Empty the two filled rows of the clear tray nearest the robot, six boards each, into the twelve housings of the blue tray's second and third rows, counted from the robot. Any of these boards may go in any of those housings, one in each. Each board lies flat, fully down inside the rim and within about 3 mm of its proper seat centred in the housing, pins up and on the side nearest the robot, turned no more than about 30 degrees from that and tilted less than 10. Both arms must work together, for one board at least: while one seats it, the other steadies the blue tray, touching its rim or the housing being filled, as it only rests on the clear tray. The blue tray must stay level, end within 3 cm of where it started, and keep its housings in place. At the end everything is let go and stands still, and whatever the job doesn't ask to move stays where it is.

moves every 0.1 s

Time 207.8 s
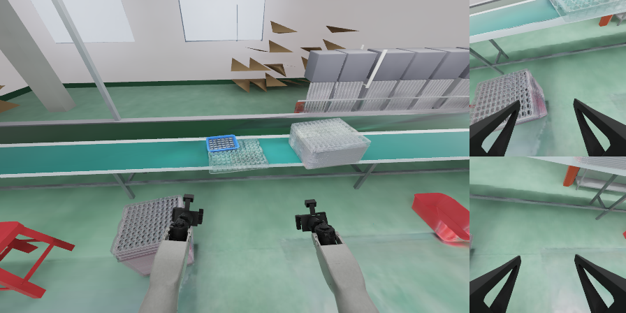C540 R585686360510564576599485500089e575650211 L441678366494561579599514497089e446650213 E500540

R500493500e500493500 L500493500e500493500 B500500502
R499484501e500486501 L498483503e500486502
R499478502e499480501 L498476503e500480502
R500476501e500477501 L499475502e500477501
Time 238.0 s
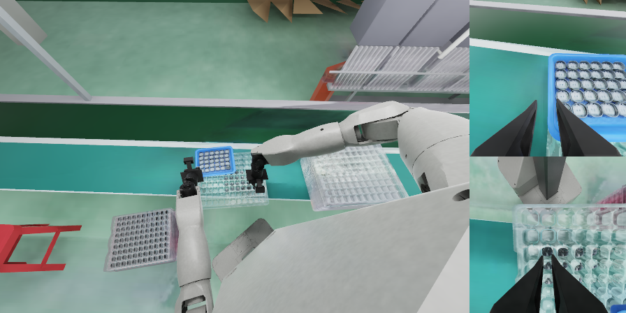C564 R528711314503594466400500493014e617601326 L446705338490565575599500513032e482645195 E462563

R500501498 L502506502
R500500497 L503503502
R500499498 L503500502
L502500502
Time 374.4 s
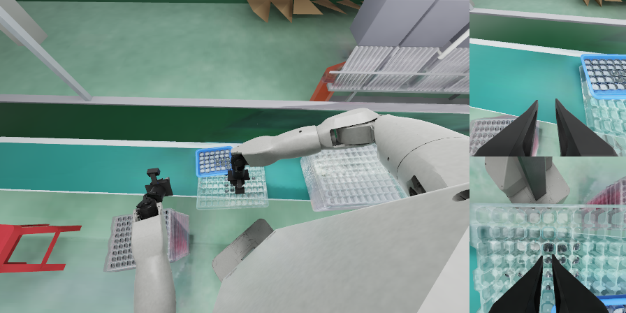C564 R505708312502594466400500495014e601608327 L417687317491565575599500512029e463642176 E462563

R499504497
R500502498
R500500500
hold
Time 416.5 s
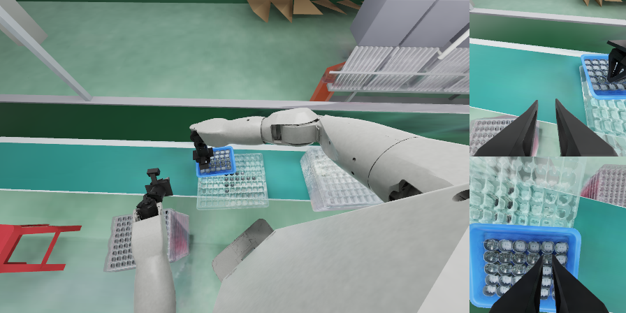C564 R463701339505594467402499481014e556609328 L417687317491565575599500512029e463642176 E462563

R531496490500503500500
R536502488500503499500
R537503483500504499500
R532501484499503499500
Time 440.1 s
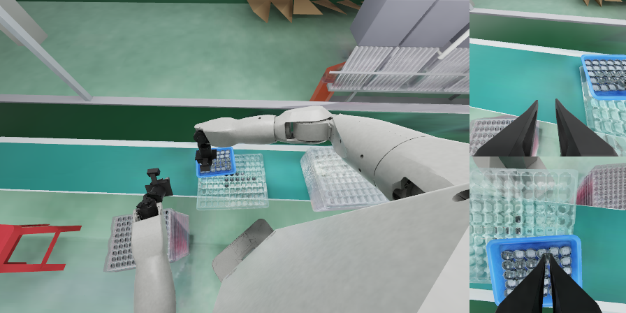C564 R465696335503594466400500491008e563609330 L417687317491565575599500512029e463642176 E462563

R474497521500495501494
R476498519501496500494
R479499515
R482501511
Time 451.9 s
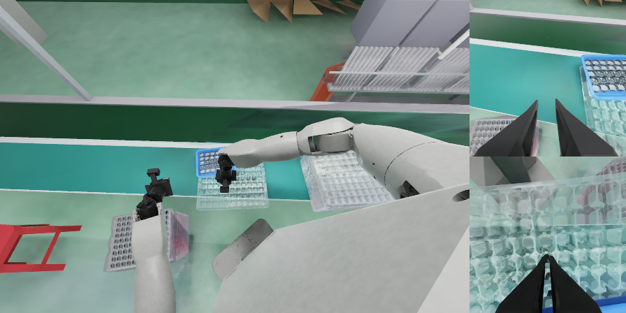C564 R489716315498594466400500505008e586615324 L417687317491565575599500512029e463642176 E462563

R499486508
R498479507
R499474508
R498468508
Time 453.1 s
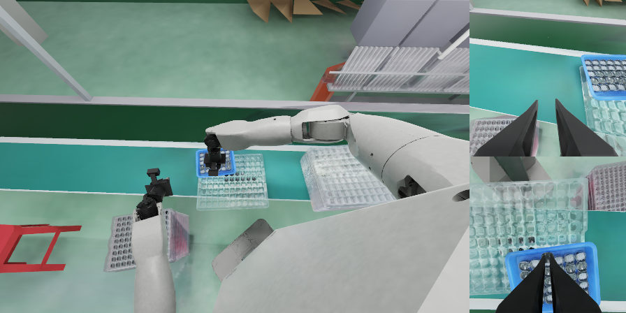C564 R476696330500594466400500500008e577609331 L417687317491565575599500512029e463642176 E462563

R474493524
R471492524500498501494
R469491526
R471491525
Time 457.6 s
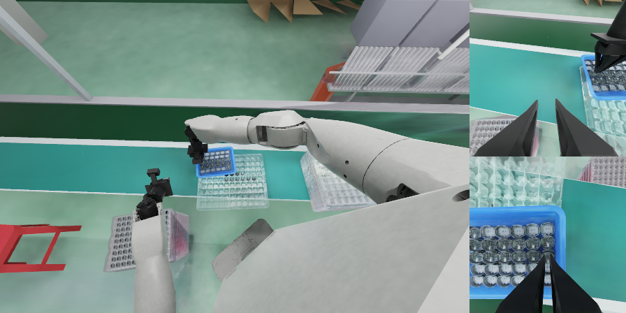C564 R454704347504594466401500488008e542608325 L417687317491565575599500512029e463642176 E462563

hold
R499498499
R499498499
R499498499
R499498499
hold
R499500499
R499501499
R499502499
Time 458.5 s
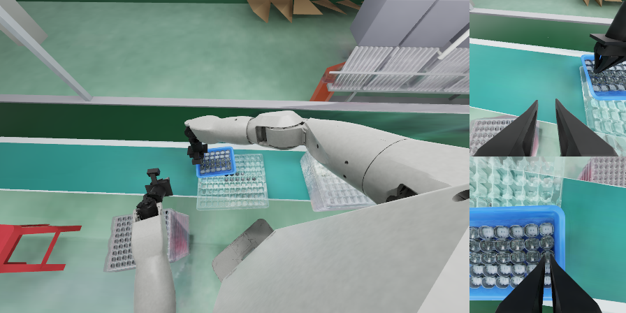C564 R454704346504594467401500488008e542608324 L417687317491565575599500512029e463642176 E462563

R500502500
R500502501
R500502501
hold
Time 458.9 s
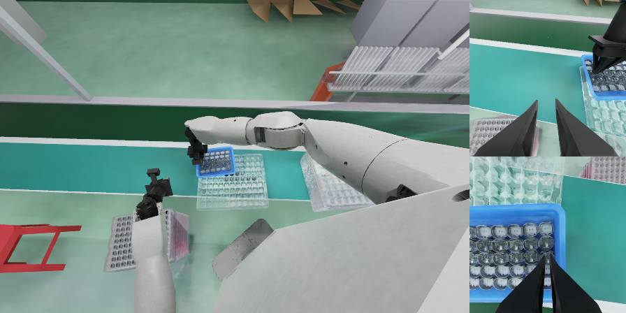C564 R453706347504594467401500488008e541608324 L417687317491565575599500512029e463642176 E462563

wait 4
R503499502
R504499502
R503500501
R501501500
hold
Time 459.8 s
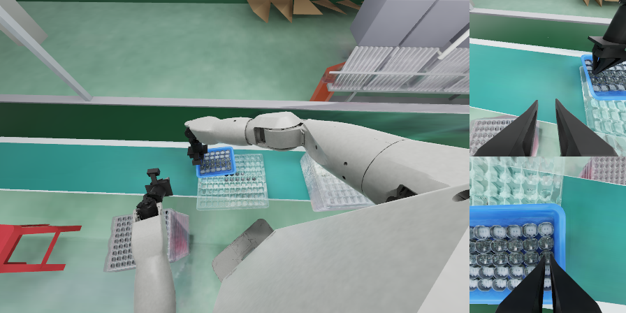C564 R453706347504594467401500488008e540608324 L417687317491565575599500512029e463642176 E462563

hold
hold
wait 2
R501499500499500500514
R500499499499500500507
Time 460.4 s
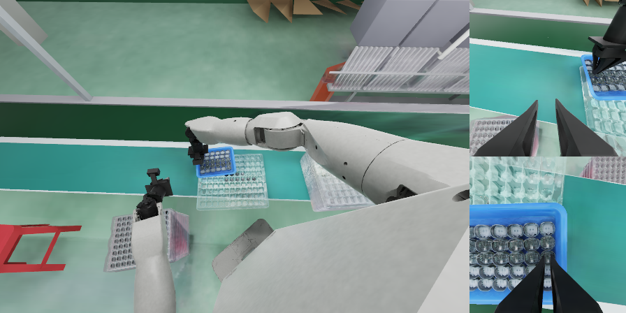C564 R454706347504594466401500488012e540609323 L417687317491565575599500512029e463642176 E462563

hold
R499498499
R499497500
R499498500
R499496501
R498494503
R498488504
R499482504
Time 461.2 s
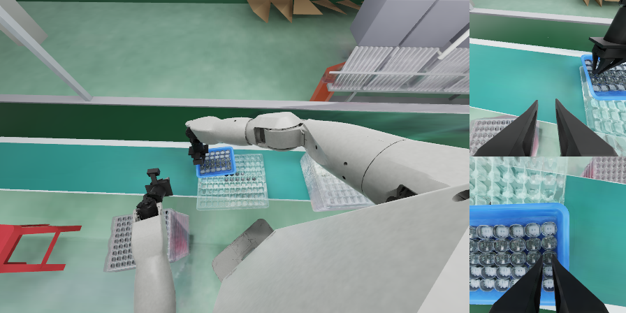C564 R455706346505594466401501487014e542608324 L417687317491565575599500512029e463642176 E462563

R503468504500500501513
R506454506501501501513
R521461512501501501522
R532474514501501500516
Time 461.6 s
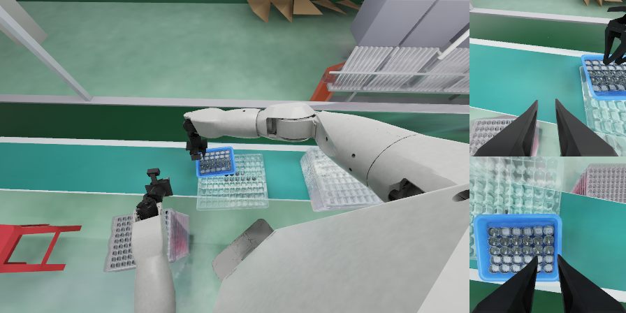C564 R456691347503594466401498487035e551605331 L417687317491565575599500512029e463642176 E462563

R538484511500501499509
R537491508500501499516
R532496506500501499515
R525496505500501499508
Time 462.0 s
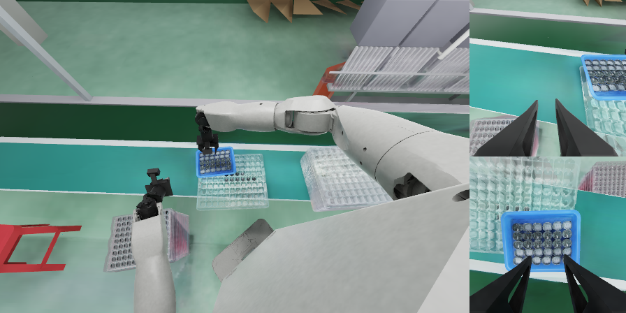C564 R469687351504594467401500488053e564603335 L417687317491565575599500512029e463642176 E462563

R519495504
R514495502
R509497502
R507498501500500500515
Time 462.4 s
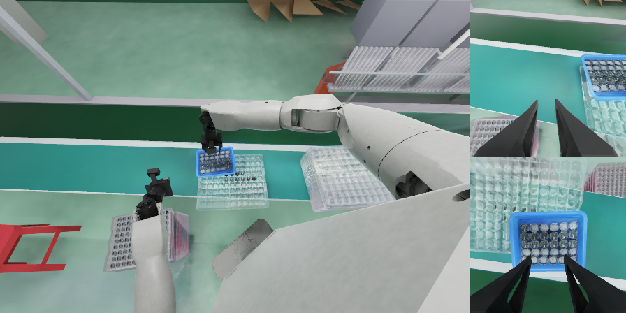C564 R473687351504594466401500488057e569602336 L417687317491565575599500512029e463642176 E462563

R509498502500500500515
R510497502500500500509
R510498503
R510498503
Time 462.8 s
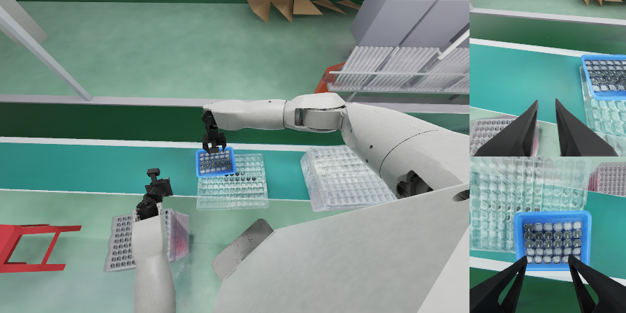C564 R476686352504594467401500488068e572602336 L417687317491565575599500512029e463642176 E462563

R508497502
R506498501
R503498501
R501498500
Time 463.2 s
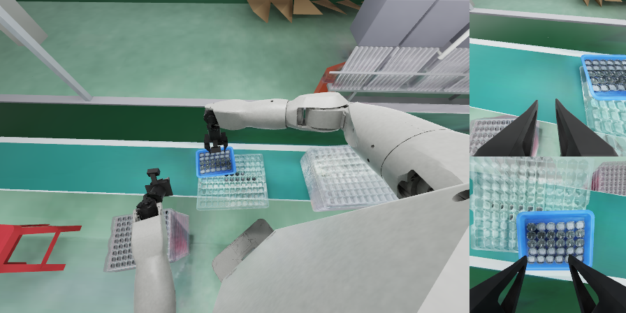C564 R478686352504594467401500488068e573601337 L417687317491565575599500512029e463642176 E462563

R501498500
R501498500
hold
hold
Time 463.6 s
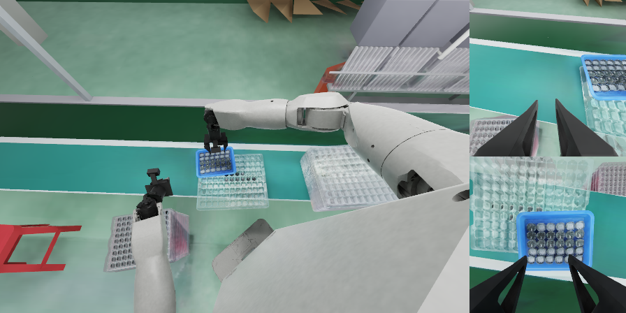C564 R478686352504594467401500488068e573601337 L417687317491565575599500512029e463642176 E462563

hold
hold
hold
hold
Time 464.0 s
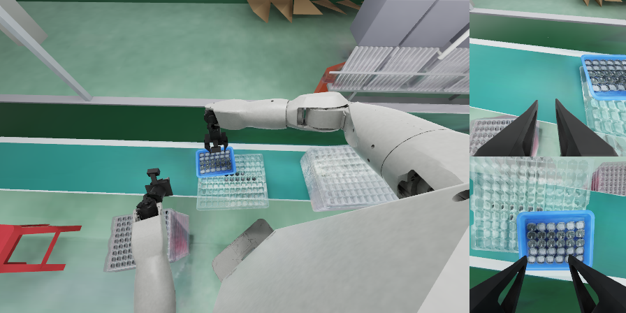C564 R478686352504594467401500488068e573601337 L417687317491565575599500512029e463642176 E462563

hold
hold
hold
hold
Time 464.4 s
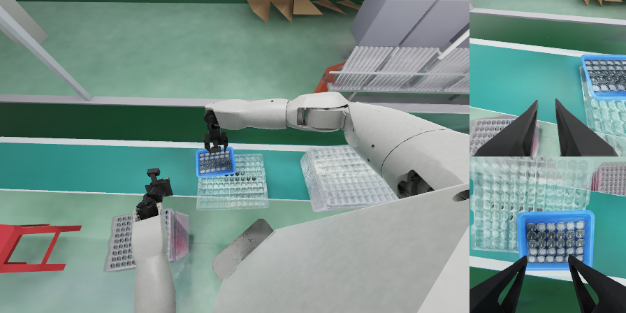C564 R478686352504594466401500488068e573601337 L417687317491565575599500512029e463642176 E462563

done
